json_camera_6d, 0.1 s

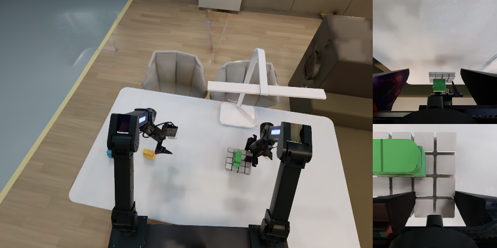R 304 162 1114, -32 48 82, 22 -80 56, 56. L -67 105 1060, 66 54 53, 22 -80 55, 83. Camera 1109, 0 -56 -83
{"right": {"position": [0.304, 0.162, 1.114], "rotation": [-0.919, -0.364, -0.153, 0.223, -0.799, 0.558], "gripper": 0.056}, "left": {"position": [-0.067, 0.105, 1.060], "rotation": [-0.720, 0.247, 0.648, 0.220, -0.805, 0.551], "gripper": 0.083}}

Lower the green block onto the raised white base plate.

{"right": {"position": [0.366, 0.173, 1.115], "rotation": [-0.922, -0.344, -0.178, 0.191, -0.803, 0.565], "gripper": 0.016}, "left": {"position": [-0.066, 0.106, 1.059], "rotation": [-0.716, 0.252, 0.651, 0.219, -0.804, 0.553], "gripper": 0.084}}
